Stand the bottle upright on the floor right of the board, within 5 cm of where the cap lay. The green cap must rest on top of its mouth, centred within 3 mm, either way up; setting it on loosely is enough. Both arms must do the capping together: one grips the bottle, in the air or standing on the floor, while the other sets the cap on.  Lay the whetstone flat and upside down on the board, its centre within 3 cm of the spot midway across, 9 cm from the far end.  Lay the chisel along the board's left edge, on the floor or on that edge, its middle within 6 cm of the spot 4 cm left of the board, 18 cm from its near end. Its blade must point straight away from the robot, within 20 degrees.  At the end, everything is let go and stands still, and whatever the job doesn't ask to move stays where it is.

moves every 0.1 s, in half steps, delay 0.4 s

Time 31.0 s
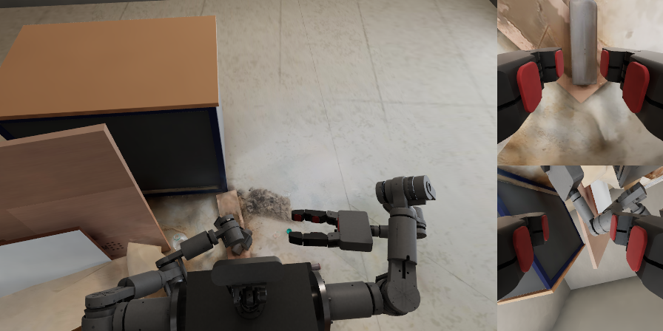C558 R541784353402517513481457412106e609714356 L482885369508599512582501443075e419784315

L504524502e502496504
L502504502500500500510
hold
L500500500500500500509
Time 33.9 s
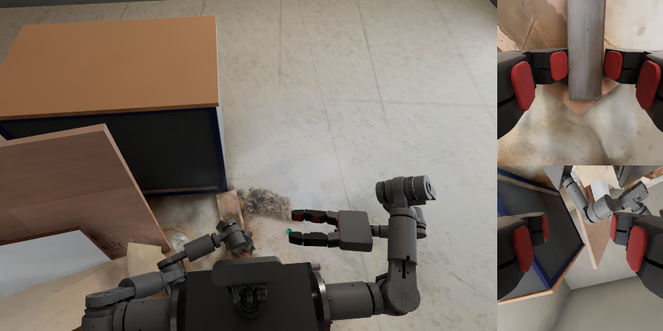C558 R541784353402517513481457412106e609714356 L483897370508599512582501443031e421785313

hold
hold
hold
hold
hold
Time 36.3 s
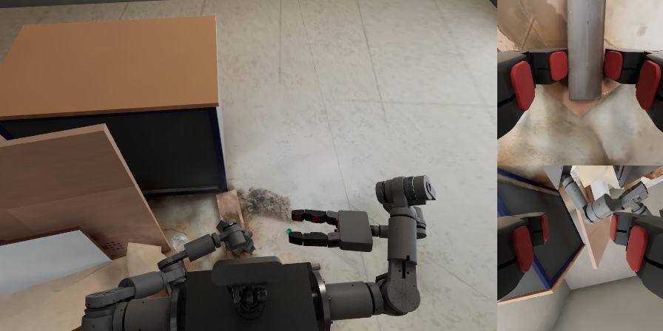C558 R541784353402517513481457412106e609714356 L484898370508599512582501442035e421784314

hold
L496502500500500500508
L500502500500500500515
hold
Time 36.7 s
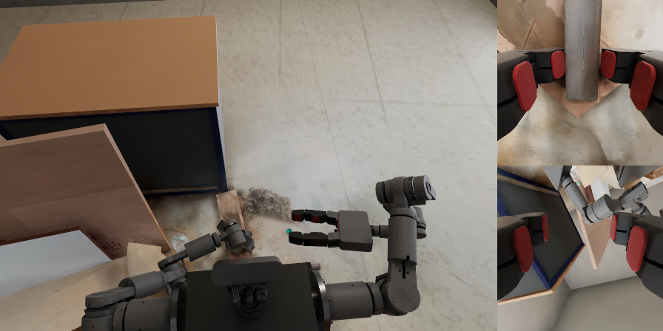C558 R541784353402517513481457412106e609714356 L484897370508599513582501442043e421784314

L500500500500500500510
hold
L500500500500500500508
L498500498500500500513
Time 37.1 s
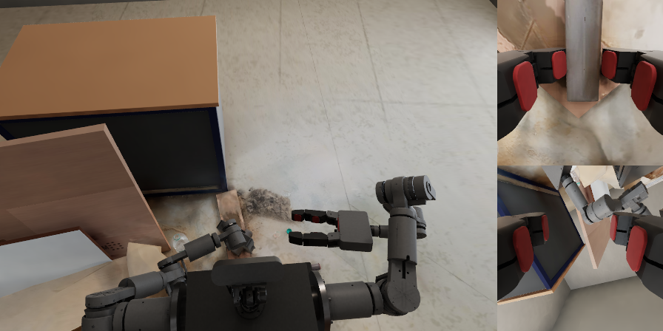C558 R541784353402517513481457412106e609714356 L484898370508599513582501442038e421784314

hold
L498502500500500500508
L500502500500500500514
hold
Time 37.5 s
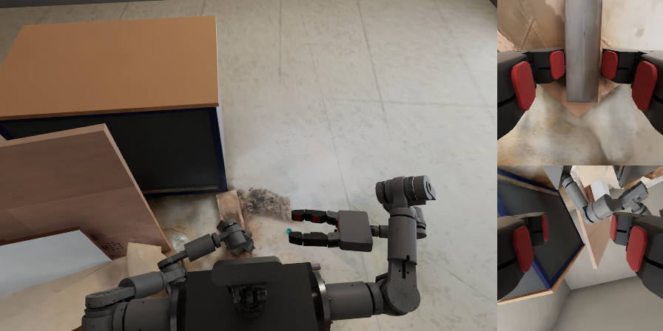C558 R541784353402517513481457412106e609714356 L484898370508599513582501442042e421784314

L500500500500500500510
hold
L496506498498500500507
L496508498498500500512
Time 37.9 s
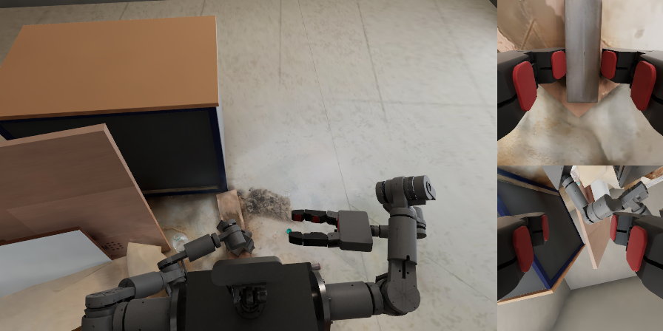C558 R541784353402517513481457412106e609714356 L484898370508599513582501442039e421784313

hold
L496510498500498502507
L496510498500498500514
L498504500
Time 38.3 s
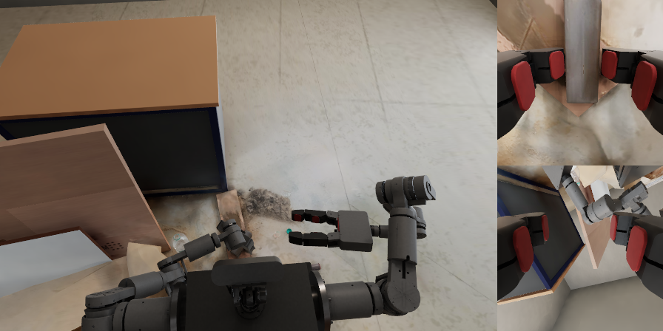C558 R541784353402517513481457412106e609714356 L484897370508599512581501442043e421784314

L498502500500500500510
hold
L500502500500500500508
L500500500500500500513
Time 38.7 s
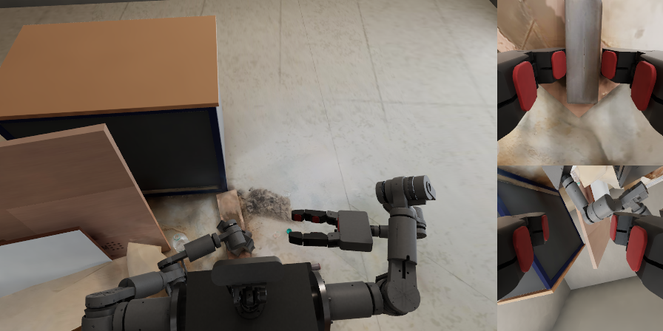C558 R541784353402517513481457412106e609714356 L484898370508599513582501442039e421784314

hold
L500500500500500500510
L500500500500500500510
L500502500500500500507
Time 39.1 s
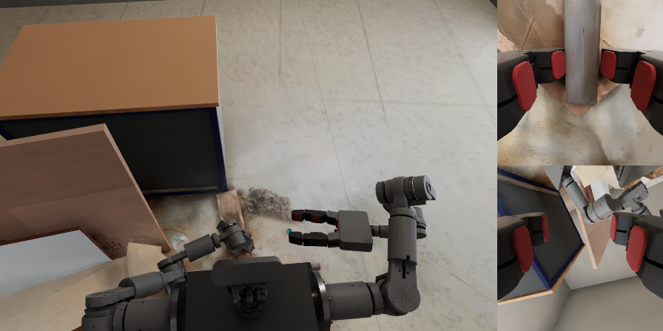C558 R541784353402517513481457412106e609714356 L484897370508599513582501442041e421785313

L500502500498500500511
hold
L500500500500500500510
hold
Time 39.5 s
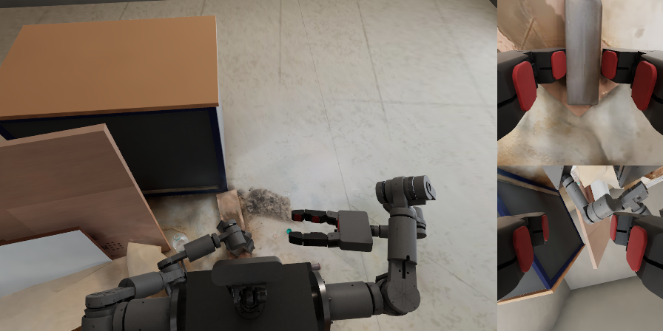C558 R541784353402517513481457412106e609714356 L484898370508599513582501442039e421784313

L500500502500500500507
L498500500500500500512
hold
L498502500500500500508
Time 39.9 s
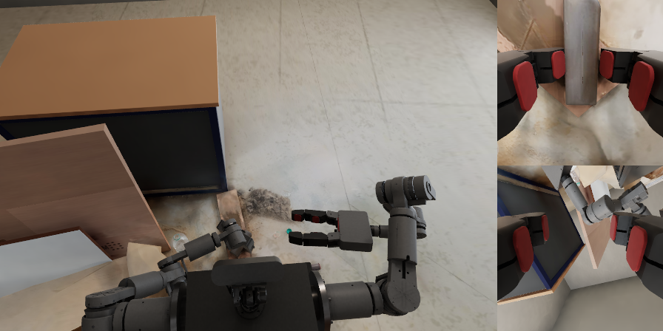C558 R541784353402517513481457412106e609714356 L484897370508599512582500442044e421784314

L500500500500500500514
L500500500500500500506
L500502500500500500510
L500502500500500500506
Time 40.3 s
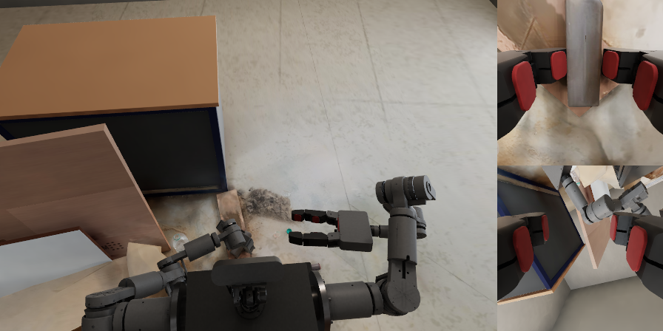C558 R541784353402517513481457412106e609714356 L484898370508599512582500442040e421784314

L498506502500500500507
L498504500500500500512
hold
L500500500500500500508
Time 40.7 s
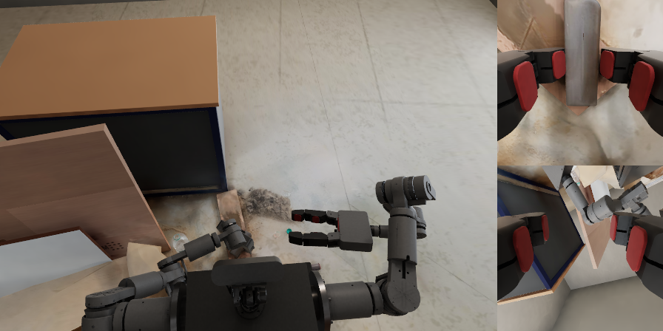C558 R541784353402517513481457412106e609714356 L484897370508599512582500442041e421784314

L500500500500500500511
hold
L500500500500500500510
hold
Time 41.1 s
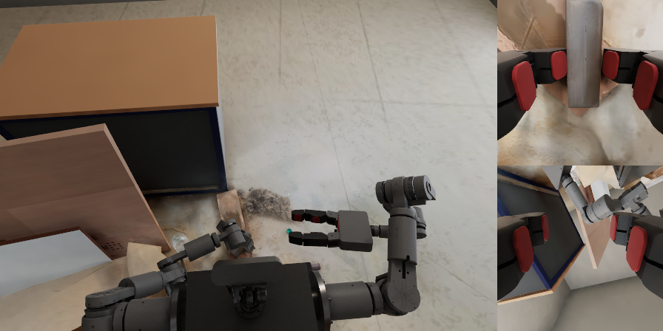C558 R541784353402517513481457412106e609714356 L484898370508599512582500442040e421784314

L500502500500500500508
L500502500500500500513
L500500500
L500500500500500500508
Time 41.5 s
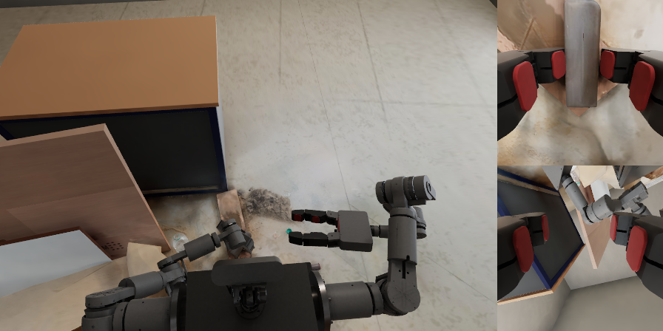C558 R541784353402517513481457412106e609714356 L484898370508599512582500442040e421784314

L500500500500500500511
L500490500500500500506
L498490500500500500510
L500496500500500500507
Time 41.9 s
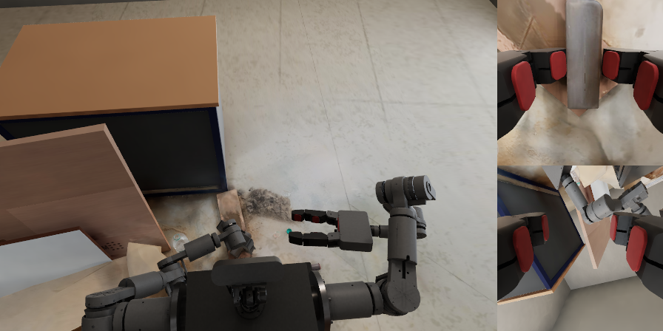C558 R541784353402517513481457412106e609714356 L484898370508599512581500442040e421784314

L502500500500500500506
L500500500500500500511
hold
L502500500500500500507
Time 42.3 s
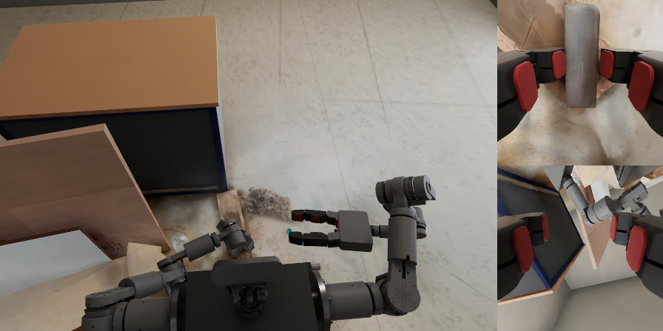C558 R541784353402517513481457412106e609714356 L484896370508599512581500442042e421784314

L502500498500500500513
hold
L498502500500500500508
L498500500500500500514
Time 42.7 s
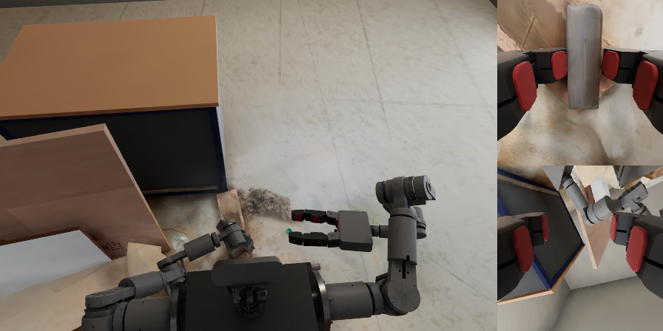C558 R541784353402517513481457412106e609714356 L484897370508599512581500442040e421784314

hold
L500500500500500500509
L502500500500500500511
L500500502500500500506
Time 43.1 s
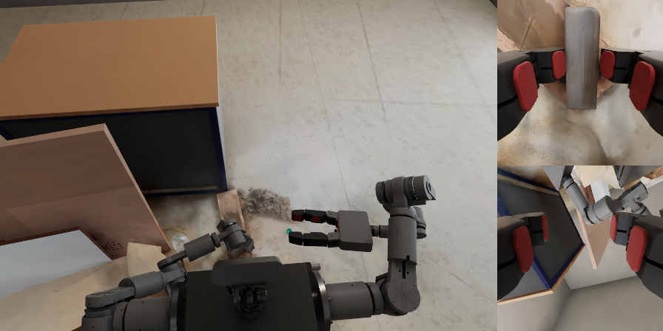C558 R541784353402517513481457412106e609714356 L484896370509599512581500442043e421784314

L500500500500500500510
hold
L500500500500500500507
L500500500500500500512
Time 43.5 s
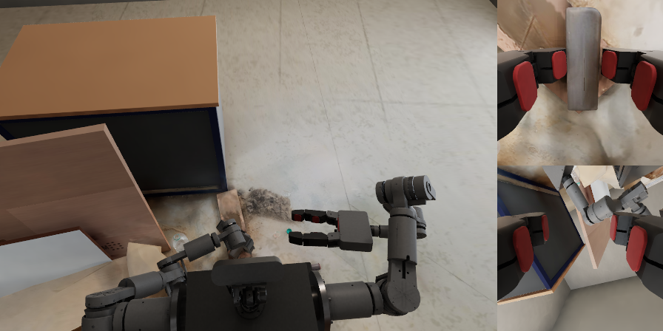C558 R541784353402517513481457412106e609714356 L484897369508599512581500442038e421784314

L500500500
L500502500500500500507
L500500500500500500514
hold
